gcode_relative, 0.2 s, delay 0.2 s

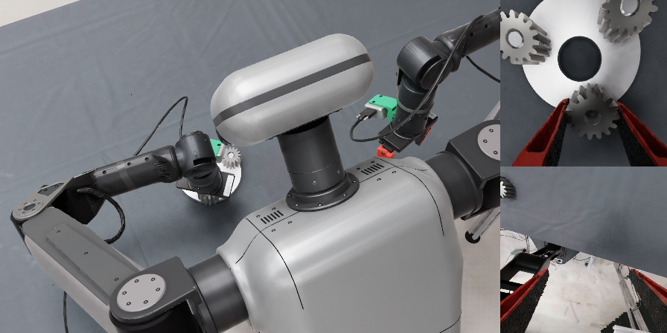R 169 -281 177, -13 3 -99, 28 -96 -7, 98. L 329 56 27, 15 -13 -98, -64 -77 0, 50. Camera -226 235 1188, 43 -21 -88, -44 -90 0

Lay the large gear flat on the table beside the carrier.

T2 G91 G1 X-0.4 Y0.7 Z11.1 A0.0 B0.0 C0.0 S8.6
